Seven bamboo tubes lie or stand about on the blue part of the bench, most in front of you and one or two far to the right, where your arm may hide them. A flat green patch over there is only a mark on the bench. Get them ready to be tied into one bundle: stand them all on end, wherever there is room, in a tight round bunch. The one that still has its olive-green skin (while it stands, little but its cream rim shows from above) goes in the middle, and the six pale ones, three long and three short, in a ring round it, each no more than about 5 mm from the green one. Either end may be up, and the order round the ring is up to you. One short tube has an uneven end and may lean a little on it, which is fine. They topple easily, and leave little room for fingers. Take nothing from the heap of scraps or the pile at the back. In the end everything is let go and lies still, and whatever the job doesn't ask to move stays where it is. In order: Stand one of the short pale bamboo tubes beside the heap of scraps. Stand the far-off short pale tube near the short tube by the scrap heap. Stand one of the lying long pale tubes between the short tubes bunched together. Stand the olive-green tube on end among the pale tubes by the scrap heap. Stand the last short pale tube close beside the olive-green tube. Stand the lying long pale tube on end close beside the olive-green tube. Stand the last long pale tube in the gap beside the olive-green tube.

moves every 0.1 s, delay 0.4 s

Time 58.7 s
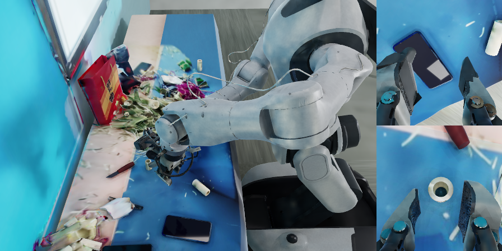C543 R462731445423563489485499599040e563671512 L485699406490599512566498575040e555596363

R498500502501500501484
R498499502501500501484
R500501501500500500484
R500500501500500500486
R500500501500500500492
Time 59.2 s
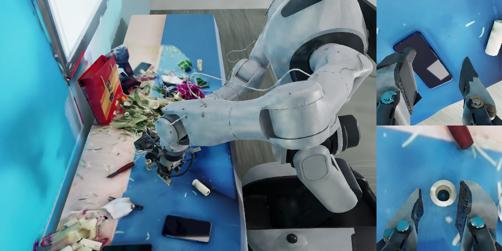C543 R461732445423563488485500599029e561670512 L485699406490599512566498575040e555596363

R500500501500500500492
R500501501500500500492
hold
hold
hold
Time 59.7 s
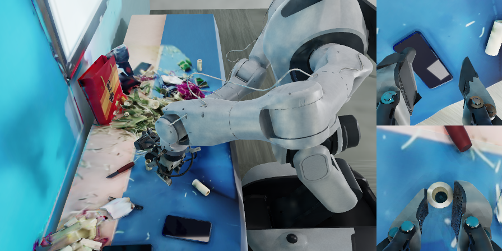C543 R461732444423563488485500599023e561671512 L485699406490599512566498575040e555596363

R502494503
R504487504
R510481509
R516480513500501501490
R521483519
R523486520500501500490
R525489523
R525489523500501500490
